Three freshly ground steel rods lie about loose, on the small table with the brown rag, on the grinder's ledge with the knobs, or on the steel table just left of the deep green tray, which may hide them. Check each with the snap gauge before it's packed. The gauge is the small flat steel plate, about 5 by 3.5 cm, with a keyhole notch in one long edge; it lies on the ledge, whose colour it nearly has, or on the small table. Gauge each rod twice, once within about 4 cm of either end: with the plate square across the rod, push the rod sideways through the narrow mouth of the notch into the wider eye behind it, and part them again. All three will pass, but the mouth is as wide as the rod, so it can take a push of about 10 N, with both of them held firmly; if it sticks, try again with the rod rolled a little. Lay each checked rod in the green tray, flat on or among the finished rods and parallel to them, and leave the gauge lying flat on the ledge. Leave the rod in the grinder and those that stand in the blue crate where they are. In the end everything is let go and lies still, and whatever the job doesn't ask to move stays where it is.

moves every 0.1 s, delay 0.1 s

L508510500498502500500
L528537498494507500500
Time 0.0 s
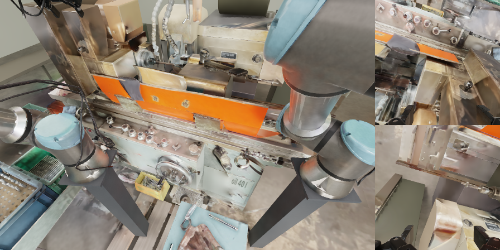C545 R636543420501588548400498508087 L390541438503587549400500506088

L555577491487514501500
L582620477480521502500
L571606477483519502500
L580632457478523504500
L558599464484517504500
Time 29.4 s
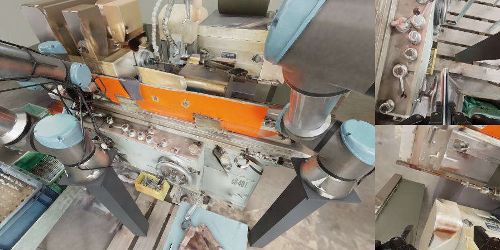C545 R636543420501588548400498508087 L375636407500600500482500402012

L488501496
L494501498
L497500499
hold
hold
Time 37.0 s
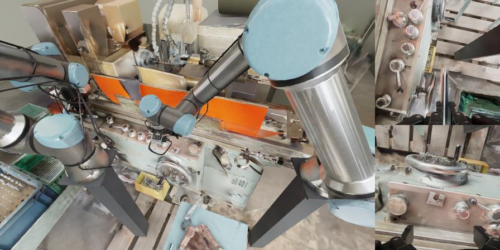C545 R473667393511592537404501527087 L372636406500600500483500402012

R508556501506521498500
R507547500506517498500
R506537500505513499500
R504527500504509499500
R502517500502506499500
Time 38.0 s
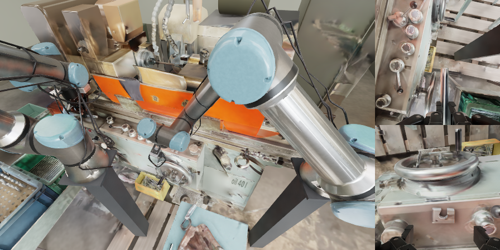C545 R475684393521589539412500547087 L372636406500600500483500402012

hold
hold
R501504504500500500468
R503508507500499500468
R504512510500499500468
R505515513
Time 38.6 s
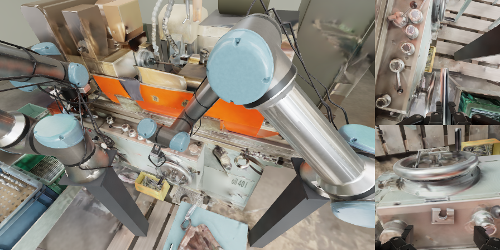C545 R476685394521589540412500547076 L372636406500600500483500402012

R506516513500499499479
R507517514500499499494
R506517512
R505517510
R503517507
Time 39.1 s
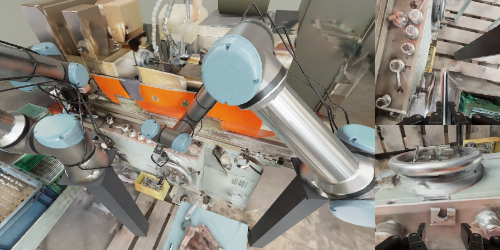C545 R477690398521589540411500546055 L372636406500600500483500402012

R502517505
R501515503
R501513502
R501509501
R501506501
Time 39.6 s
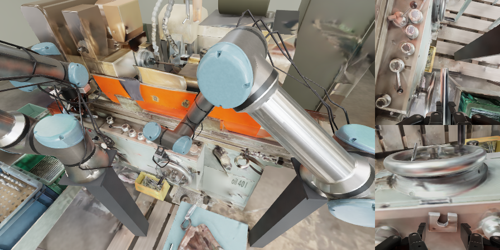C545 R477695399521589540411500546055 L372636406500600500483500402012

R501503501
hold
R501501500500499500460
R500500500500499500460
R500500500500500500460
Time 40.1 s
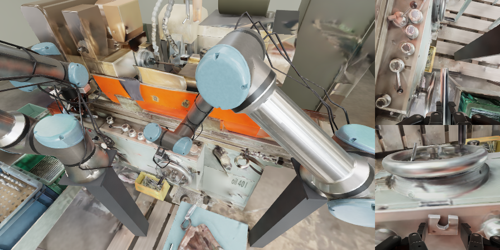C545 R478696399521589540411500546055 L372636406500600500483500402012

hold
R501495500500500500460
R501490500501500500460
R502473502502500499460
R501455504503500499490
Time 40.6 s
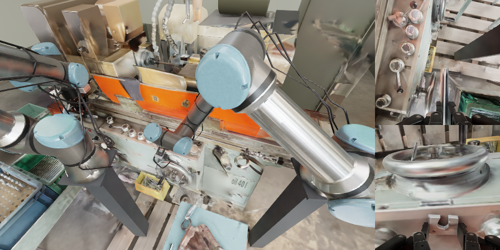C545 R478695399521589540411501546046 L372636406500600500483500402012

R501436505504500499490
R501423506505500499490
R493428501504500499490
R485437495
R478447490
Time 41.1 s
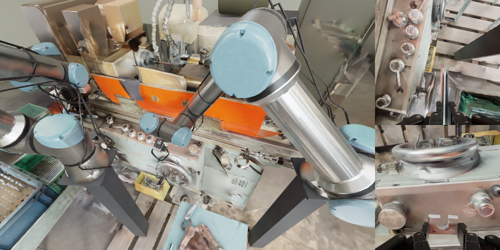C545 R478678401522587543411500546046 L372636406500600500483500402012

R472453487
R477466489
R483476492
R490485495
R494491497
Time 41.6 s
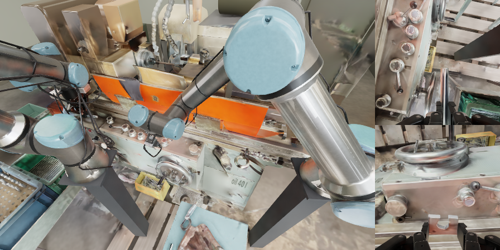C545 R472666398523587544411500546046 L372636406500600500483500402012

R496494499
R497496499
R498497500
R499498500
hold
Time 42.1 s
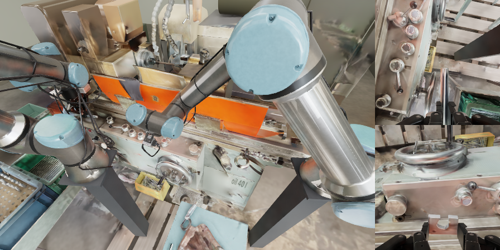C545 R471665397523587544411500546046 L372636406500600500483500402012

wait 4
R498501501
R490502504501500503490
R477504508502500508490
R461506514503500513490
R445507519504500518490
R430506524505499523490
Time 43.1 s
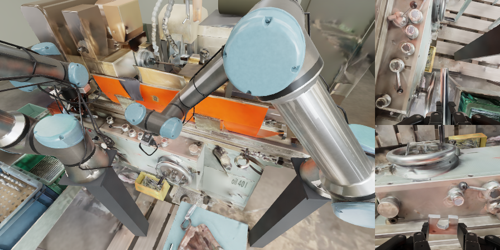C545 R464665400516587546411492546046 L372636406500600500483500402012

R417504529506499528490
R408500532508498532490
R401496534509497536490
R397490534510496539490
R397484533511496541490
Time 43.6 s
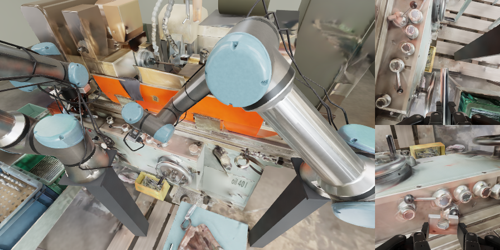C545 R438665409487584553418461542046 L372636406500600500483500402012

R400477531512495543490
R406471528513494544490
R415465524514493544490
R425461519515492543490
R437458513515492542490
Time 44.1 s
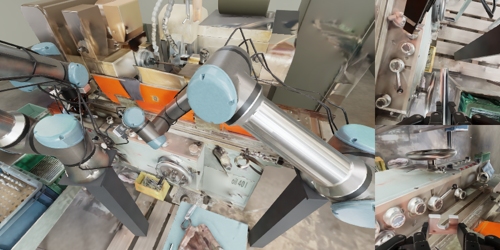C545 R408657418450561561443424530046 L372636406500600500483500402012

R449457508516491540490
R461458502516492538490
R472460498515492535490
R482464494515492532490
R490469492513493528490
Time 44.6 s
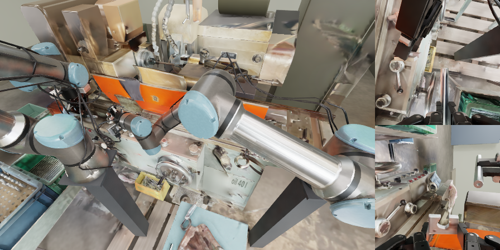C545 R395643419427526563477404513046 L372636406500600500483500402012

R496474491512494524490
R499480491510495519490
R501486493507497514490
R501492495505498509490
R501497497503499505490
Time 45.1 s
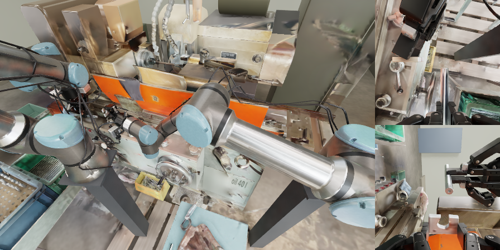C545 R394636417420502560498400501046 L372636406500600500483500402012

hold
hold
R500502500
R500502500
hold
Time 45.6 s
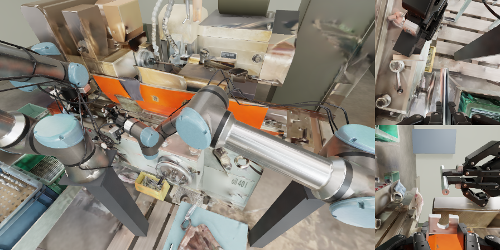C545 R394636416420500560500400500046 L372636406500600500483500402012

hold
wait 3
L505501501
L510501501
L515501502
L519501502
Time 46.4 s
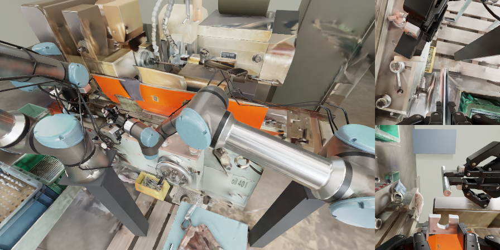C545 R394636416420500560500400500046 L374636406500600500483500402012

L520502502
L521502501
L521502504
L520501506
L517501509
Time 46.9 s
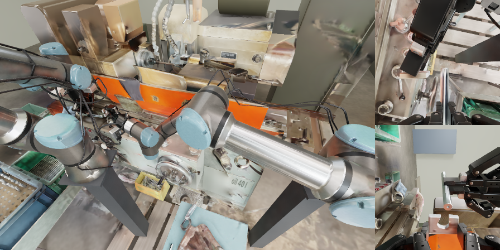C545 R394636416420500560500400500046 L380637407500600500483500402012

L513501511
L510500513
L507500514
L505499515
L504500516
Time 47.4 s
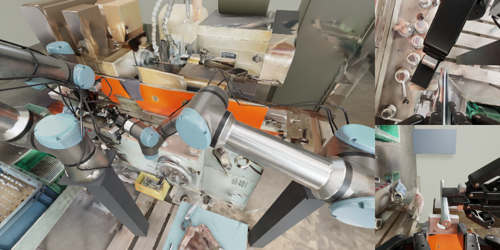C545 R394636416420500560500400500046 L383637410500600499483499402012

L503500515
L503500515
L502499513
R499500498 L502499511
L501499507
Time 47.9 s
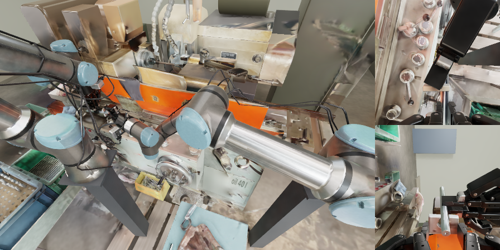C545 R394636417420500560500400500046 L384637414500600499483499402012

L500500504
L499500497
L498500491
L497500486
L497500481
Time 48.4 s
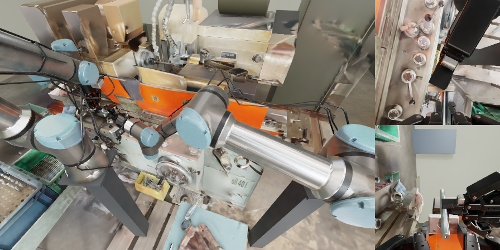C545 R394636416420500560500400500046 L384637414500600500483500402012

L496500479
L496500478
L495501478
R501502503 L494501478
R501501501 L491501483
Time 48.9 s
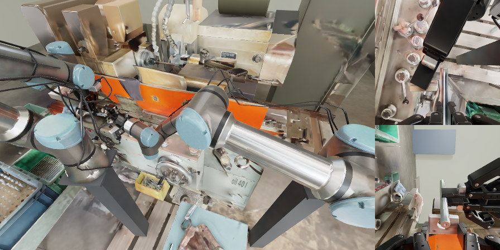C545 R394636416420500560500400500046 L382637408500600500483500402012

L487500486
L488501490
L483491495
L479481499
L474472502
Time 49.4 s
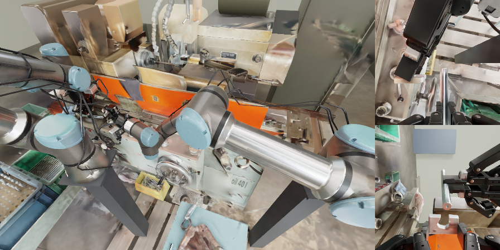C545 R394636416420500560500400500046 L379636405500600499483499402012

L471465505
L477472504500522500490
L484480503500544500490
L491488501500565500490
L495494501500579500490
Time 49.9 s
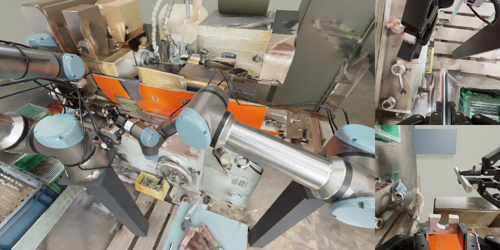C545 R394636416420500560500400500046 L372628406500600499462499408012

L497497500500587500490
L499498500500591499490
L499499500500593500490
L500499500500596500490
L500500500500598500490
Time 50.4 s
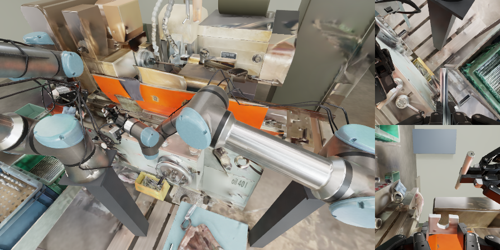C545 R394636416420500560500400500046 L371627406500600500408499461012

L500500500500600500490
L500500500500602500490
L500500501500604500490
L500500501500606500490
L500500501500608500490
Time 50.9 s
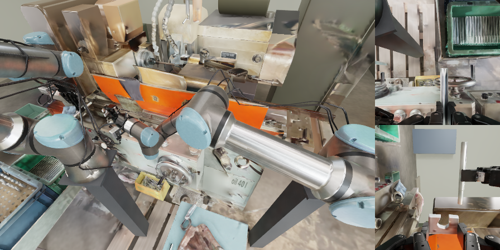C545 R394636416420500560500400500046 L371627406500600500416500555012

L500500501500610500490
L500500500500612500490
L501500500500592500490
L501500500500571500490
L501500500500551500490
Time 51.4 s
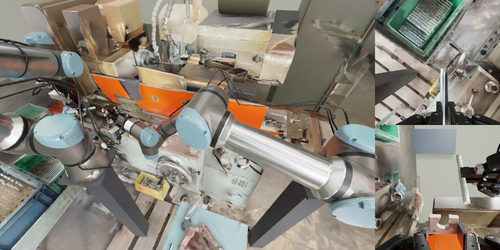C545 R394636416420500560500400500046 L371627406500600500490500599012

L500500500500531500490
L500500500500517500490
L500500499499508500490
L500500499500504500490
hold
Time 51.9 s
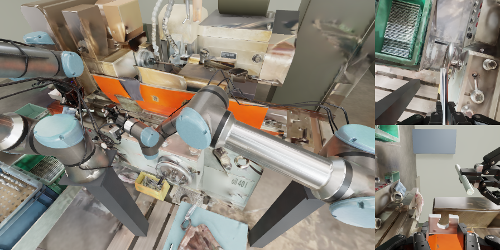C545 R394636416420500560500400500046 L371627406500600500516500599012

hold
hold
hold
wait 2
L504504501
L507508501
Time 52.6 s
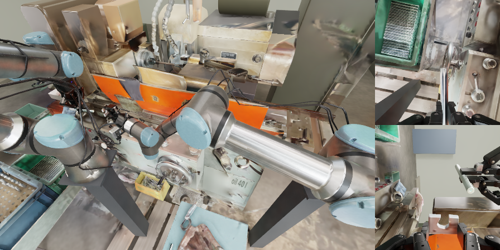C545 R394636416420500560500400500046 L371627406500600500517500599012

L510511502
L512513503
L513515503
L514515503
L514516503
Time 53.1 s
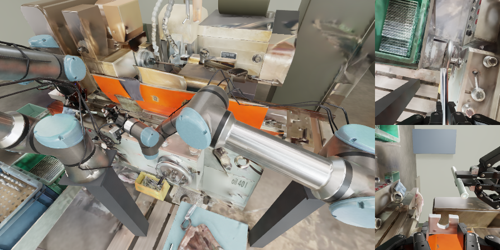C545 R394636416420500560500400500046 L374630406500600501517499599012

L514516502
L514516502
L514516502
L516512505
L517508507
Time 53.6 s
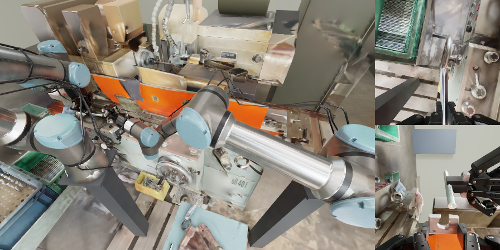C545 R394636416420500560500400500046 L379636407500600501517499599012

L515504510
L513502512
L509501513
L507500515
L505500516
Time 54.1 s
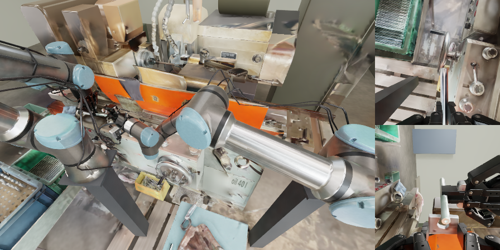C545 R394636416420500560500400500046 L382637410500600500517500599012

L504499517
L503499516
L503499516
L502499514
R499500498 L502499513
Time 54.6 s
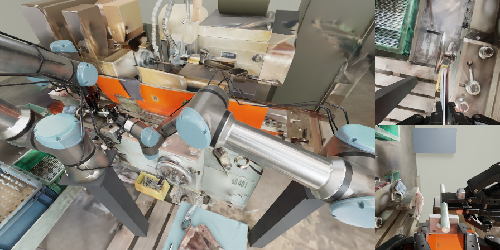C545 R394636417420500560500400500046 L384637414500600500517500599012

R499500499 L501499508
L501499505
L499499499
L498499493
L497499487
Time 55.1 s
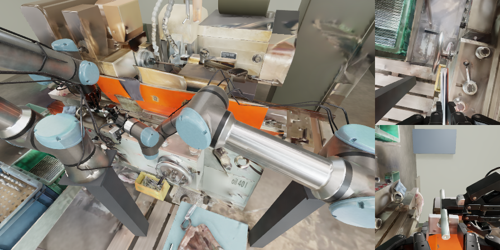C545 R394636416420500560500400500046 L384637415500600500517500599012

L496500482
L496500480
L496500479
L496500479
R501501503 L495501479
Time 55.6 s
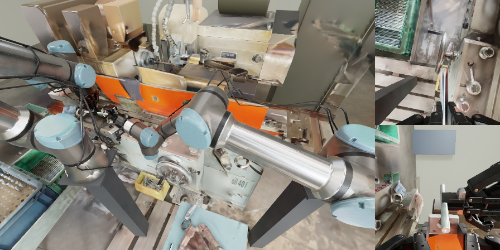C545 R393636416420500560500400500046 L382637410500600501517499599012

R502500503 L491500483
L487500487
L488500491
L484491496
L482481500
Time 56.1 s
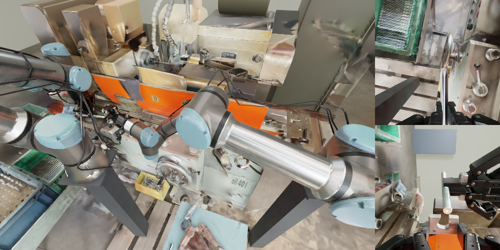C545 R394637416420500560500400500046 L380637405500600500517500599012

L479472502
R499498500 L477465505
R499498499 L482471504
R499498499 L487479503
R499498499 L492488502
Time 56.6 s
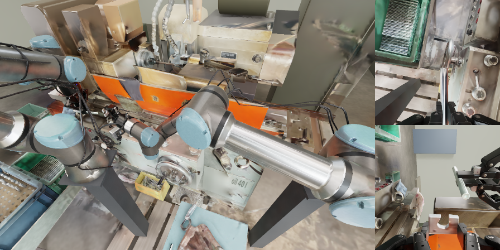C545 R394637417420500560500400500046 L374629406500600500517500599012

L496493501
L498496501
L499498501
hold
hold
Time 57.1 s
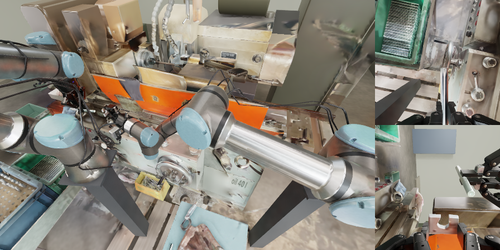C545 R394636416420500560500400500046 L373627406500600500517500599012

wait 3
L498501502499498500490
L490503505499493500490
L477507510500486500490
L460513515500477500490
L442520518500467500490
L422529517500459500490
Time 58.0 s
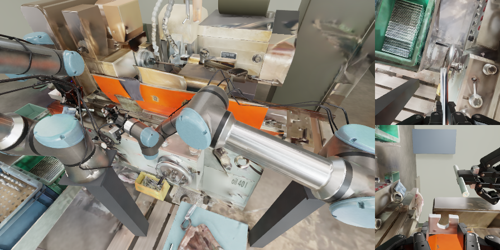C545 R394636416420500560500400500046 L366629409500600500504500600012

L403540511500452500490
L387551500500447500490
L409543496500458500490
L402551483500456500490
L397559468500454500490
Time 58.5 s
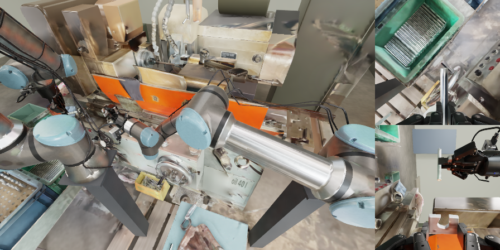C545 R394636416420500560500400500046 L338641411500600500457500590012

L390570451500451500490
L413557456500461500490
L416562444500461500490
L424563437500462500490
L430563432500463500490
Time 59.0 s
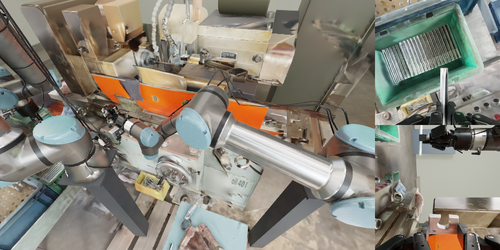C545 R394636416420500560500400500046 L310659398500600500423500563012

L441559433500467500490
L457547445500474500490
L473532462500483500490
L485519477500490500490
L493510488500495500490
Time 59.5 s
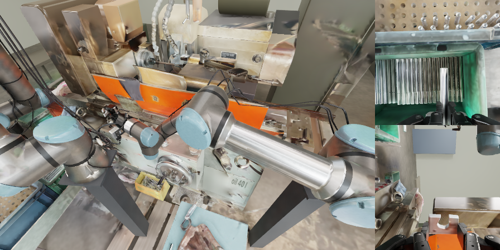C545 R394636416420500560500400500046 L295674382500600500408500539012

L497504494
L499502497
hold
hold
hold
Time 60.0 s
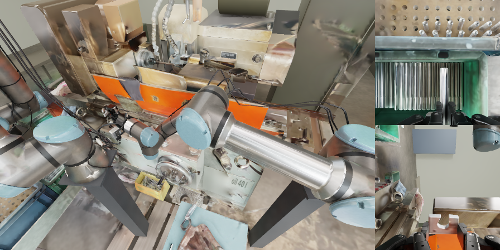C545 R394636416420500560500400500046 L294675380500600500407500537012

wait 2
L500505501
L500510501
L500516501
L499520501500499500490
L499522501
L499522500
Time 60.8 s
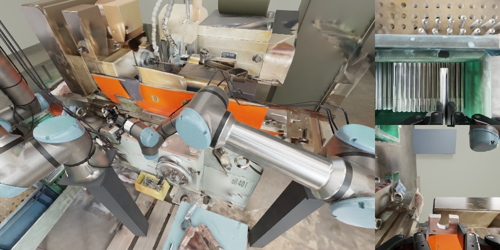C545 R394636416420500560500400500046 L294679381500600500407500537012

L499523500
L499523500
L499523500
L499523500500499500490
L499523500
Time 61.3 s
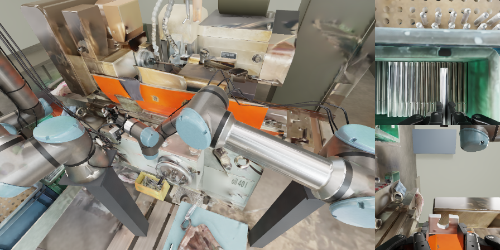C545 R394636416420500560500400500046 L294685381500600500407500536012

L499523500
L499524500
L499524500
L499524500
L499523500
